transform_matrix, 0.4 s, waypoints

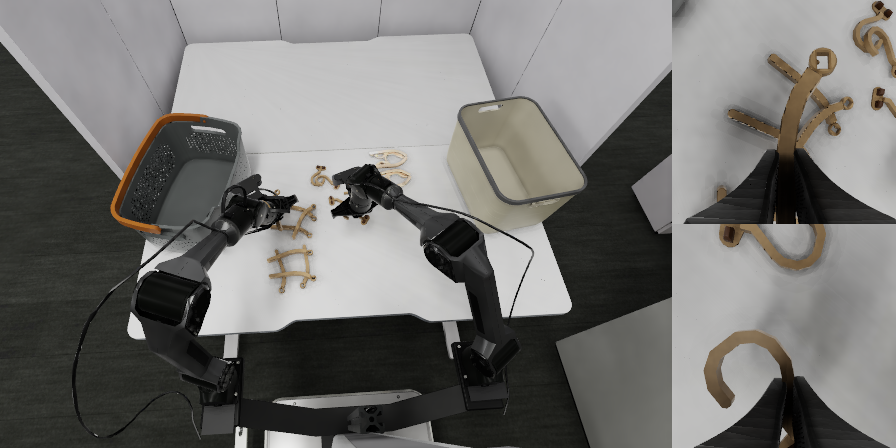R 413 -52 80, 18 0 -98, 30 -95 6, 6. L 389 176 144, 48 -13 -87, 28 -91 29, 10. Camera -117 46 993, 48 -3 -88, -6 -100 0
right matrix: 0.936 0.303 0.181 0.413 0.308 -0.951 0.000 -0.052 0.172 0.055 -0.984 0.080; gripper: 0.006
left matrix: 0.832 0.281 0.478 0.389 0.383 -0.914 -0.129 0.176 0.401 0.291 -0.869 0.144; gripper: 0.010

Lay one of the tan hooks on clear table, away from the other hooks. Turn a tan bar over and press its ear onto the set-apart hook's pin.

right matrix: 0.680 0.728 0.092 0.365 0.724 -0.686 0.078 -0.040 0.120 0.014 -0.993 0.091; gripper: 0.000
left matrix: 0.702 0.501 0.506 0.340 0.700 -0.615 -0.363 0.169 0.129 0.609 -0.783 0.211; gripper: 0.000
